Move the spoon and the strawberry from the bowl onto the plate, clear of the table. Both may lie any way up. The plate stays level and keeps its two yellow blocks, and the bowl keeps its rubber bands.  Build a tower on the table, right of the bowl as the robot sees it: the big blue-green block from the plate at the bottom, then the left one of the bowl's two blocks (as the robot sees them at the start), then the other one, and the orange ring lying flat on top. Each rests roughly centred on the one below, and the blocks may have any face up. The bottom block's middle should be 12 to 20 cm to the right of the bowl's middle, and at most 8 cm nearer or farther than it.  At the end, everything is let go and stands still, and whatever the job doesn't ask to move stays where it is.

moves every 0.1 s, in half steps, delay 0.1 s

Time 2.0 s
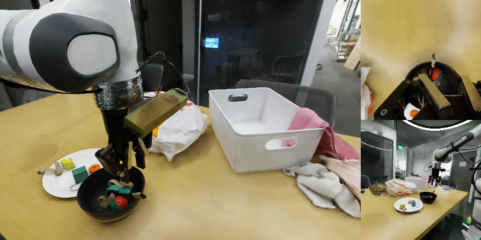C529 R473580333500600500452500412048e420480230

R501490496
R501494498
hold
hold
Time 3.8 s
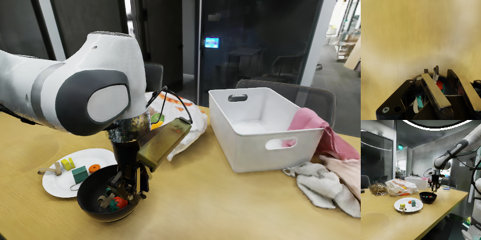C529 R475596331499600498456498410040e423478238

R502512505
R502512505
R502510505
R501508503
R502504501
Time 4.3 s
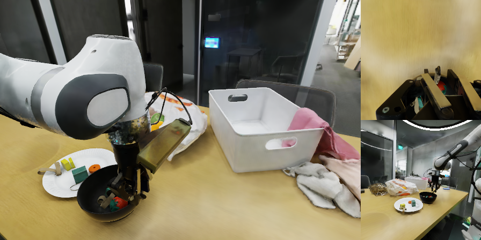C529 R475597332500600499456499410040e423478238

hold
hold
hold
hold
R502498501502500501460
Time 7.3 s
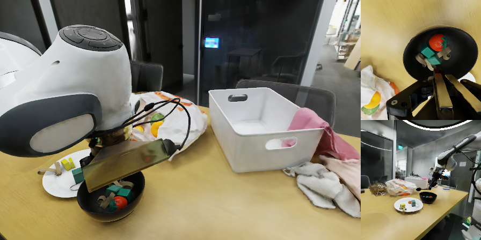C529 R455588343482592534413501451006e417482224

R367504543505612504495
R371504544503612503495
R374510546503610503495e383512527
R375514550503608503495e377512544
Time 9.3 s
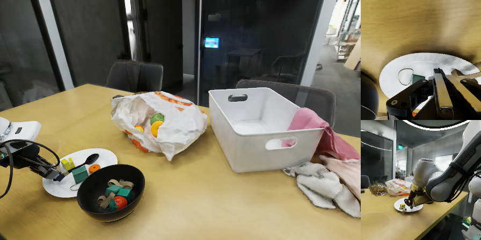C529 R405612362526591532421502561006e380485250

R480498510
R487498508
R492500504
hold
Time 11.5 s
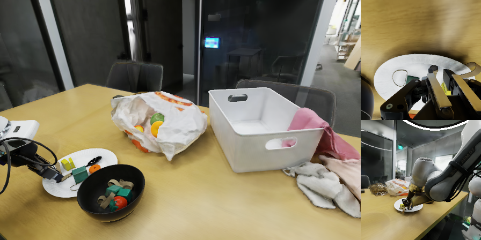C529 R402611363525591532421500561025e381484251

hold
hold
R498468495
R493434489
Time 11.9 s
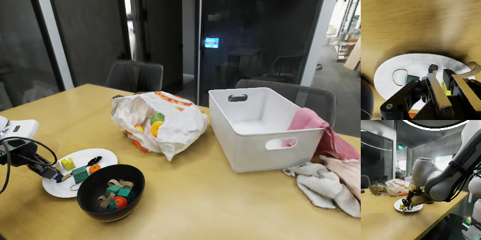C529 R402611363525591532421501561025e381485250

R515416493489510513525
R536410493479518524525
R565434501467530540523
R583460510459536552513
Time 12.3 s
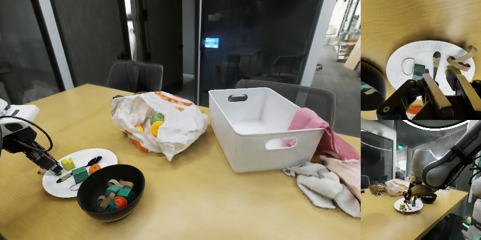C529 R407600362525594524426502568043e384484245

R574486513461532552500
R557504519464526551500
R523516519476514538500
R499518516486504527500
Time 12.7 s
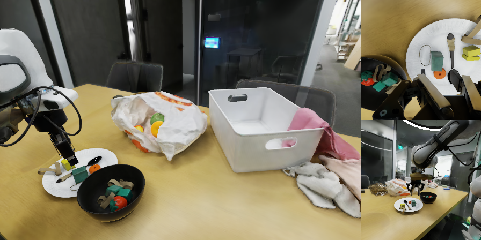C529 R420594362510599505440502580051e392480252

R486516510494498517500
R484514503496496511500
R488510498497496508500
R488510498497496508500
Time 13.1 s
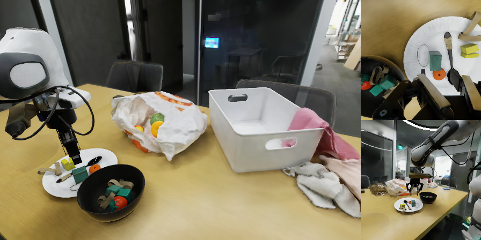C529 R421595364503600501442501581051e398479258

R490510499497496508500
R491508501498498506500
R495504502
R497502501
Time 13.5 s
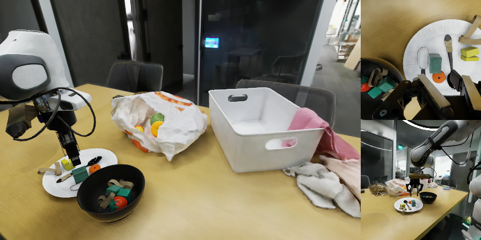C529 R420596364502600500440501580051e399479258

hold
hold
hold
hold
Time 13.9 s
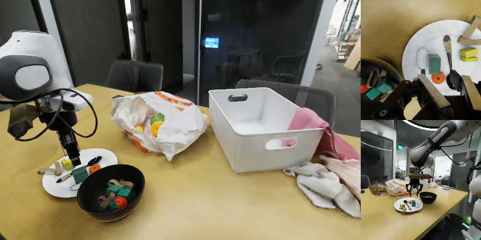C529 R419597364500600500440500580051e401479259

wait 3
R500524500500498500500
R500548500
R500568500
R504584501
R508576503
R507564504
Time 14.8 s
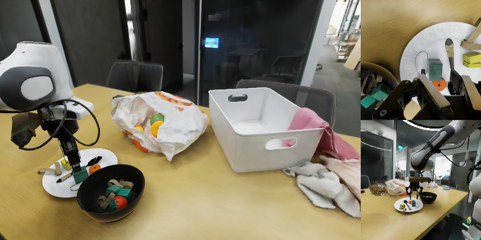C529 R419603363499600499439500579051e404478262

R506546508
R504534508504502495500
R504524508504502495500
R504518506504502495500
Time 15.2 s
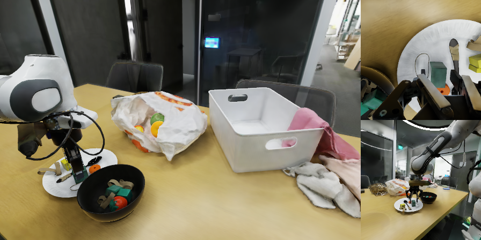C529 R419609364498600498439500579051e408478266

R507514504504504495500
R507512504504504495500
R507512504504504493500
R505512504504502495500
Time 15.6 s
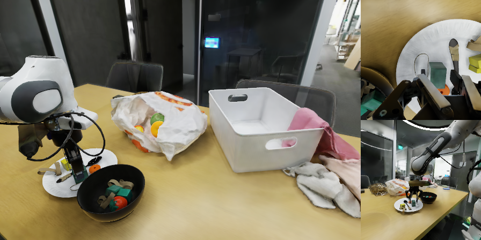C529 R419609364498600499439499579051e409479267

R504512501
R504508499
R504504501
hold
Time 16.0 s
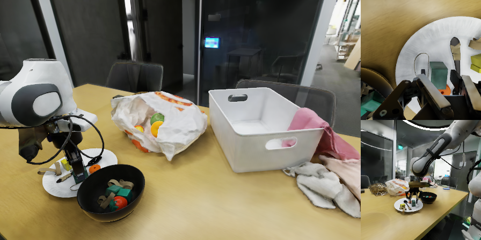C529 R419611364499600500439500579051e409479267

hold
hold
hold
R500498500500500500460
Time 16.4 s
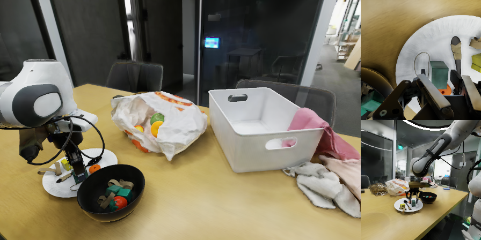C529 R419611364500600500439500579051e409479267

R500498500500500500460
R500498500500500500460
R500498500500500500463
R500498500500500500473
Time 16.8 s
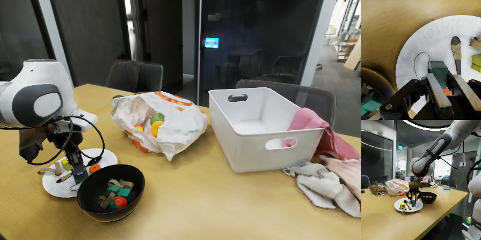C529 R419611364500600500439500579028e409479267

R500498500500500500473
R500498500500500500473
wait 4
R500464500
R500428500
R503388497
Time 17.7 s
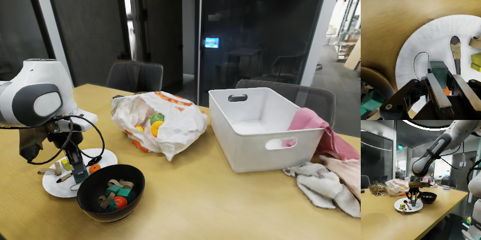C529 R420610365500600500440499580028e408479266

R505358491
R542368470501484498490
R577390448501470498490
R616432426500458500490
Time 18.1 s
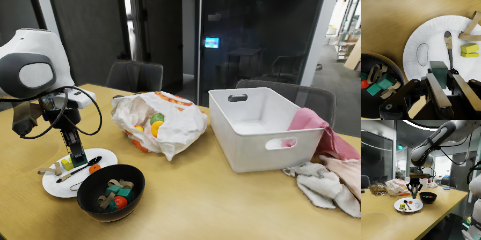C529 R423593364501600500438500579028e400479259

R639466415499452504490
R649490405498450506490
R651502404498448506490
R654504403497446501490
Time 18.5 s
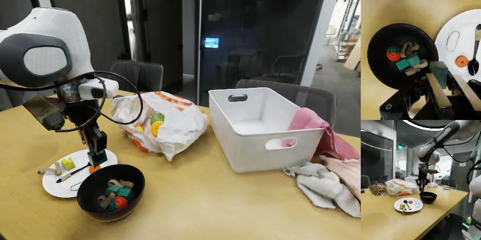C529 R445587354501600501424500564028e398479252

R655502405500444500490
R656502410500444500490
R657502412500444500490
R650516420500444500490
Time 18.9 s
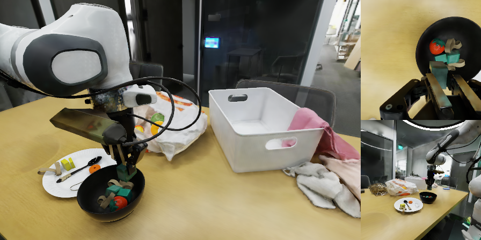C529 R469586341500600500410500544028e402478251

R642530430500444500490
R607562454500458500490
R575588473499472502490
R541606491499484502490
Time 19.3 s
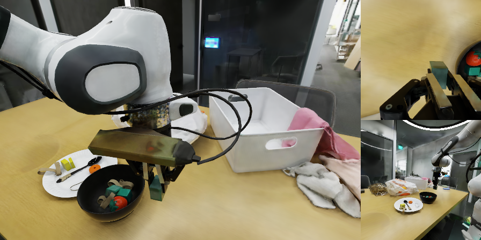C529 R488590330501600501403501523028e408477253

R520616498499488502490
R509600499499492502490
R505580498500492500490
R503556497500494500490
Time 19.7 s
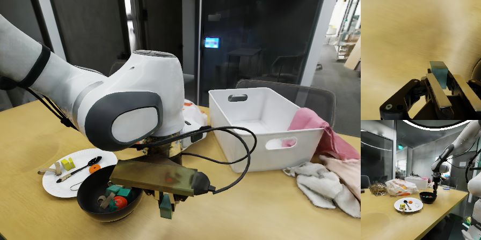C529 R491604329500600500402500520028e418477259

R503540497
R503528497
R503524497
R503518497
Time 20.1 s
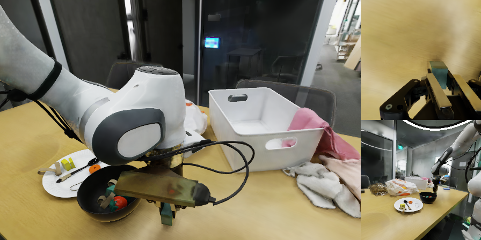C529 R492609329499600500402499520028e421478261

R504514495
R502512494
R502510494
R502510494
R502510494
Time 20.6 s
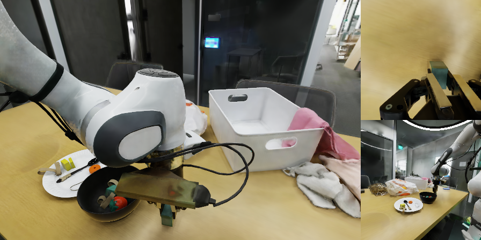C529 R492610330499600500402499519028e422478262

R502510494
R501506496
hold
hold
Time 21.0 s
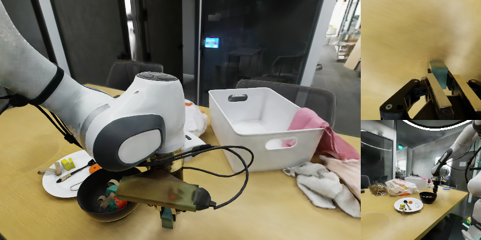C529 R492611329500600500402500518028e422478262

hold
hold
hold
R499498502500500500514
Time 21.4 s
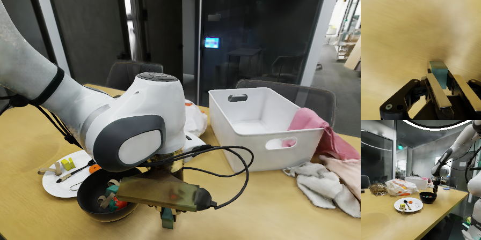C529 R492612329500600500402500518028e422478262

R500498500500500500514
R500498500500500500514
R502498501500500500507
hold
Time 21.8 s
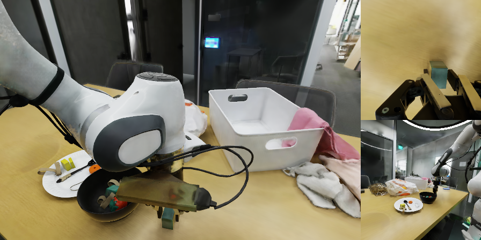C529 R492612329500600500402500517042e422478262

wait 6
R500466500
R498432499
R478400501500494500515
R457380502499486502515
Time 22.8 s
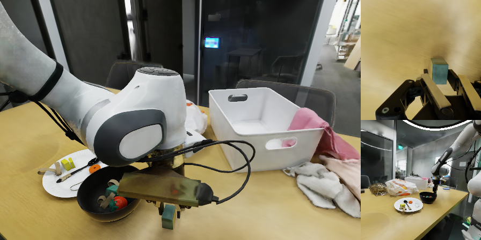C529 R493608330501600500401501517043e420478261

R405400512499460502513
R359426522501436503500
R333458525501422504500
R324480520501420504500
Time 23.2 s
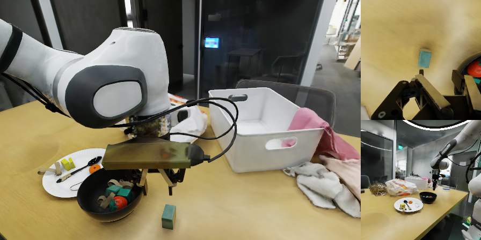C529 R483594333502600500400502495057e410477254

R351492508501434504500
R381496501501448504500
R424496493501468504500
R455498489501484504500
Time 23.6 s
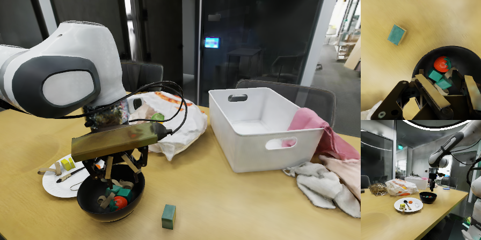C529 R463592337502600499407502462057e402478246

R474500489502494505500
R480500489502498507500
R480500491502500507500
R482500492502500507500
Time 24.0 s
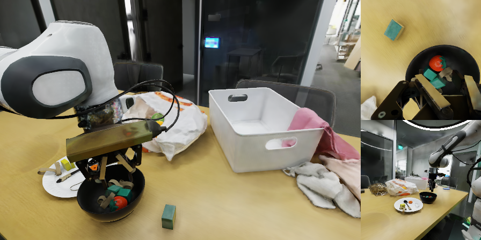C529 R461592337502600499410502457057e401479244

R484498492
R489498494
R492498497
hold
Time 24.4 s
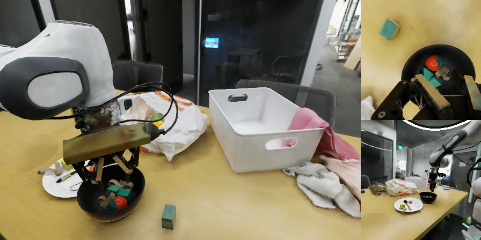C529 R459592336500600500410500457057e400479243

hold
hold
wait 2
R500532500
R497564501
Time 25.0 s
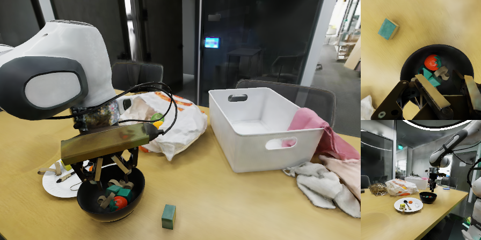C529 R459592335499600500410500457057e400479243

R499590502
R499606508
R501592511
R502574513
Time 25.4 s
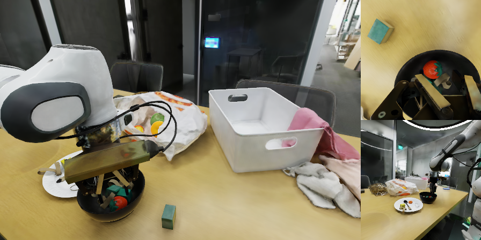C529 R458602334499600500410499457057e403478246

R503552516
R505536516
R506524515
R506516515
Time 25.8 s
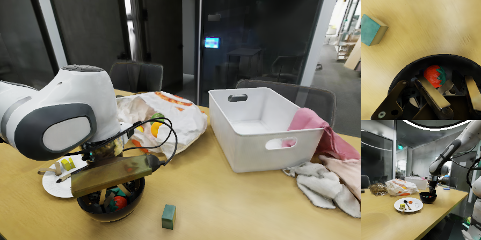C529 R458609334498600499410498457057e407477251

R504512512
R504510512
R504508512
R504508512
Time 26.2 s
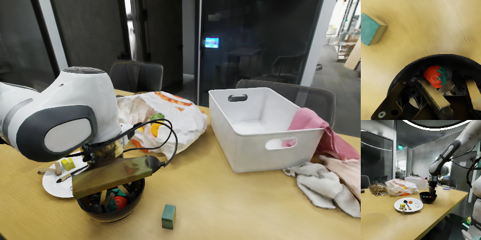C529 R458610334498600500410498457057e408477252

R506508508
R504508506
R506504502
R504502501
